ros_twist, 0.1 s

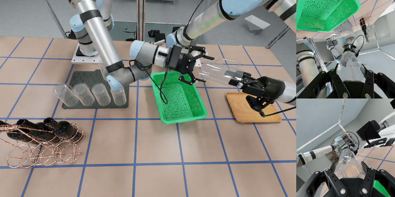R 483 291 354, 33 94 0, 73 -26 -63, 88. L 508 362 349, -33 -94 1, 88 -31 36, 76. Camera 819 22 710, -50 6 -86, 2 100 6

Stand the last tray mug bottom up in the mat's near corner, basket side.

right_twist: {linear: {x: 0.000, y: 0.000, z: 0.000}, angular: {x: 0.00, y: 0.00, z: 0.00}}
right_gripper: {position: 0.048}
left_twist: {linear: {x: 0.000, y: 0.000, z: 0.000}, angular: {x: 0.00, y: 0.00, z: 0.00}}
left_gripper: {position: 0.036}
